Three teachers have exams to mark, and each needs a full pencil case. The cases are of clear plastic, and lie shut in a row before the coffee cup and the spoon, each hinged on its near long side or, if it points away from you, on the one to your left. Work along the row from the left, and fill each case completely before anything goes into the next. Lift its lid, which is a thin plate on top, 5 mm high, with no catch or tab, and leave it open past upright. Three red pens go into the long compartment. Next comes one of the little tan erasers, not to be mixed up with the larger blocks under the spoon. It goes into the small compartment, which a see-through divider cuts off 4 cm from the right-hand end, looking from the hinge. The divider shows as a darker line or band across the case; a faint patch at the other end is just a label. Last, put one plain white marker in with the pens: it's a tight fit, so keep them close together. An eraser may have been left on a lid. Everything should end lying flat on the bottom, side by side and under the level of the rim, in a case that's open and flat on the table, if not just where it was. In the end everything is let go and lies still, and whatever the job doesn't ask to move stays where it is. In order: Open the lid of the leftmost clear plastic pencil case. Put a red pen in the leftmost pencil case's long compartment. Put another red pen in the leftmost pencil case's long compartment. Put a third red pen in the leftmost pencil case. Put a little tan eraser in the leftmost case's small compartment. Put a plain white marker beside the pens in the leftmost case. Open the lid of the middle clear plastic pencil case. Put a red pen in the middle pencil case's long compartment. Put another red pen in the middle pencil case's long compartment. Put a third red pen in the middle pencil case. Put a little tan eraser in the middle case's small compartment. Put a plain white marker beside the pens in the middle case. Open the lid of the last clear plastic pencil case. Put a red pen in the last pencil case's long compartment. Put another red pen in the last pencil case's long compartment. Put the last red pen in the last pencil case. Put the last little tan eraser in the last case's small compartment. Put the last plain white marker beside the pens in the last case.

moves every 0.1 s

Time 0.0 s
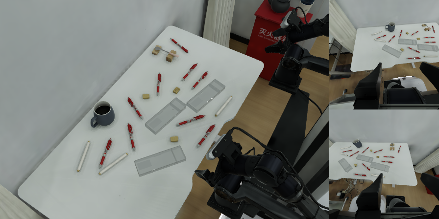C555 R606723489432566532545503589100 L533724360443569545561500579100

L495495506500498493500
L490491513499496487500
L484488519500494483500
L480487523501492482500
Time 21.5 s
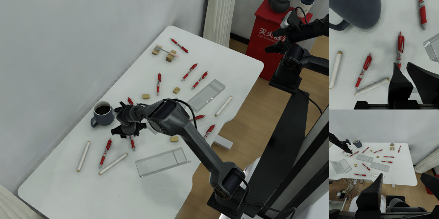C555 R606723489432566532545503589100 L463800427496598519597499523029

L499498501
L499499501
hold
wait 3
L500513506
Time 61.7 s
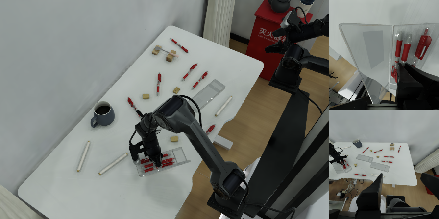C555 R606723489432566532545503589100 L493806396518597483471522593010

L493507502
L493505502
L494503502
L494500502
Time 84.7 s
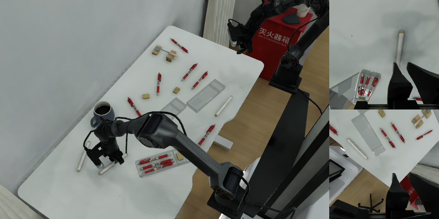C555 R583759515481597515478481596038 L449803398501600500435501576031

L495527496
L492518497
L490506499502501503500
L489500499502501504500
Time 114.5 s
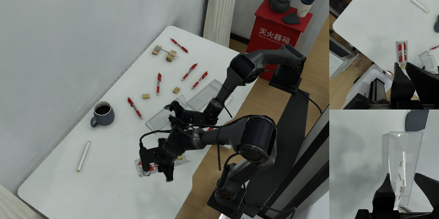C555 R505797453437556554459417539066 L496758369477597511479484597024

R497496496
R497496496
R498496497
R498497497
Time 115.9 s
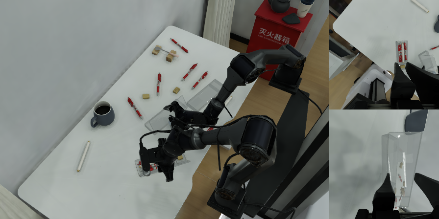C555 R504797452436557552459418539066 L496758369477597511479484597024

R500498501
R500498502
R500499502
R500499502
R500499502
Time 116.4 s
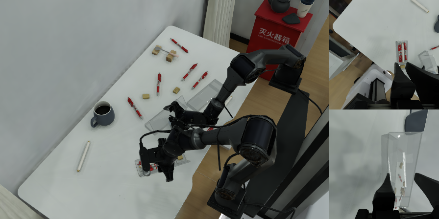C555 R504797452436557552459418539066 L496758369477597511479484597024

R500499502501500500515
R500499502501500500515
R500499501501500500508
hold
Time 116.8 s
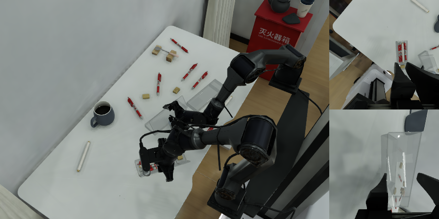C555 R504796452436557552459418539080 L496758369477597511479484597024

hold
hold
R497503502496500495500
R495507504491500490500
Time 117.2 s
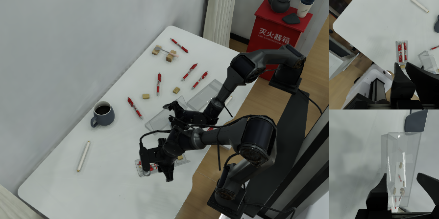C555 R504796452436557552459418539080 L496758369477597511479484597024

R494509503485500486500
R494509504482500484500
R495509501481500483500
R496509498481500483500
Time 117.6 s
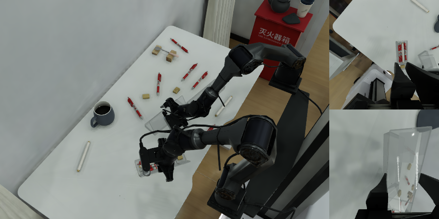C555 R503799454449576540444435552080 L496758369477597511479484597024

R498507495480499483500
R500504493480499483500
R500499494480499483488
R498495495480500483488
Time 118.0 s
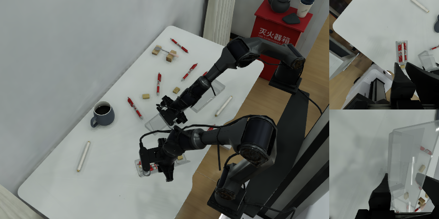C555 R504800453468591524433460563071 L496758369477597511479484597024

R497495496480500483481
R497496498481500483486
R499498499481499483483
R501502499481499482488
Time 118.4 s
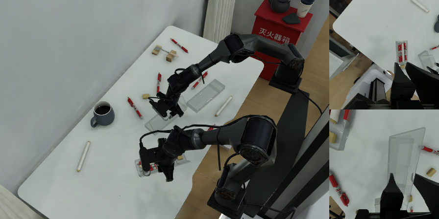C555 R503797453486599505428486568047 L496758369477597511479484597024

R503503498481499482485
R503502497481499482490
R502502497487500488486
R502503498492500494490
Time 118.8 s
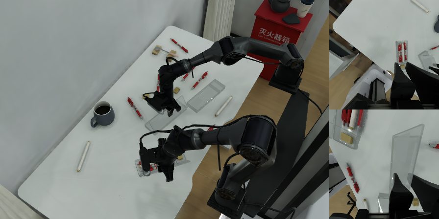C555 R504797453504599489428511569029 L496758369477597511479484597024

R500504499496501498495
R498504498
R497504498
R497504498
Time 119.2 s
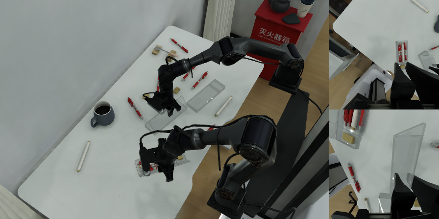C555 R504797453505599487428512568026 L496758369477597511479484597024

R499499495504500507494
R501494493511501514494
R503491491515501518491
R503488487517500520494
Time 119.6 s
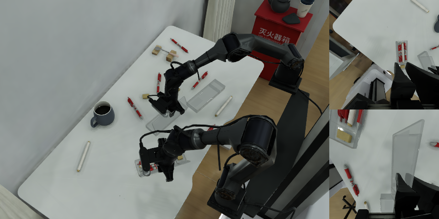C555 R506797452497600496428501570018 L496758369477597511479484597024

R505490487517499520492
R507492488517500520494
R507494489515500519500
R506496490512500517500
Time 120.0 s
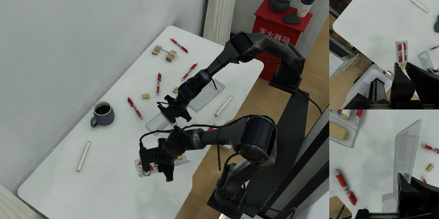C555 R510795448477596516431473566010 L496758369477597511479484597024

R504496491510500514500
R502496493506499510500
R502497494506499508500
R503498495506499508500
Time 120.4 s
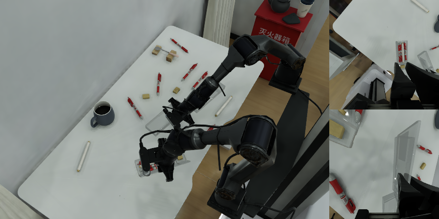C555 R511796446465590526435457562009 L496758369477597511479484597024

R504499495507500509500
R506501495508500509500
R505502496507500507500
R505503499505500504500
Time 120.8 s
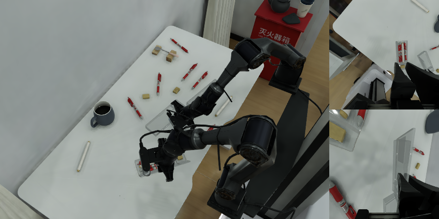C555 R512795444457585531439447560009 L496758369477597511479484597024

R504503502503499501500
R504502503
R504502503
R503502502
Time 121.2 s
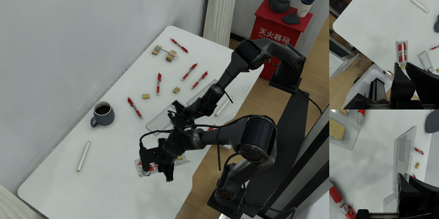C555 R512796444457584532440446559009 L496758369477597511479484597024

R502501501
hold
hold
hold
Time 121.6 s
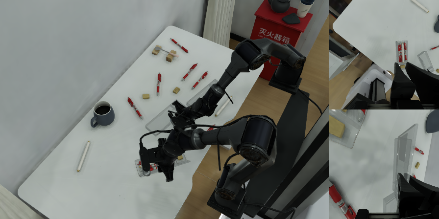C555 R513796444456584533439446558009 L496758369477597511479484597024

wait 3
R500498499500501500509 L496500513500505501500
R500497499500501500509 L492500526500510501500
R504490496500500500505 L487502537500514502507
R508483493 L484503541500515503507
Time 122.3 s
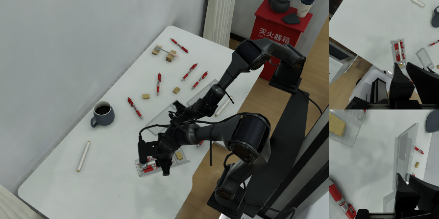C555 R514795444457584534439445557018 L495760377479597513489484598028

R513473489 L484507542499516504500
R515466486 L484509542499516504500
R517466494497502500500 L484510542500515504500
R519468502496503500500 L485510542501515504500
